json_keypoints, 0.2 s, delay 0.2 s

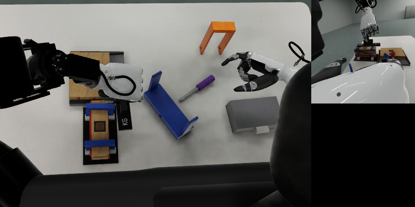R 367 -132 206, -25 96 -8, 96 24 -11, 71, tips -35 98 226, -26 184 201, -40 120 159, -60 125 150, -80 130 142. L 323 136 148, -12 -7 -99, 8 -99 6, 16, tips 36 128 221, 32 161 207, 41 123 159, 61 128 151, 82 134 144. Camera 5 181 879, 39 -16 -91, -6 -99 14
{"right": {"points": [396.6, -247.4, 215.4, 323.0, -142.4, 210.9, 410.2, -120.7, 200.5], "thumb": [-35.2, 98.5, 225.7], "index": [-26.0, 184.0, 201.3], "middle": [-39.6, 120.0, 158.7], "ring": [-60.1, 125.1, 150.1], "little": [-80.3, 130.0, 142.2]}, "left": {"points": [338.0, 144.2, 267.0, 324.8, 118.5, 149.2, 321.8, 154.0, 147.2], "thumb": [36.2, 128.4, 220.7], "index": [32.3, 161.5, 206.9], "middle": [40.9, 122.6, 159.0], "ring": [61.3, 127.7, 150.8], "little": [81.6, 134.4, 144.4]}}

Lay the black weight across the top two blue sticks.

{"right": {"points": [396.5, -247.4, 215.4, 320.5, -143.1, 211.3, 412.6, -120.2, 200.2], "thumb": [-35.2, 99.2, 225.6], "index": [-26.1, 183.7, 201.4], "middle": [-39.5, 120.0, 158.6], "little": [-80.2, 129.9, 142.1]}, "left": {"points": [300.8, 197.7, 259.9, 285.1, 184.7, 141.3, 284.4, 204.7, 140.8], "index": [32.3, 161.4, 206.9]}}
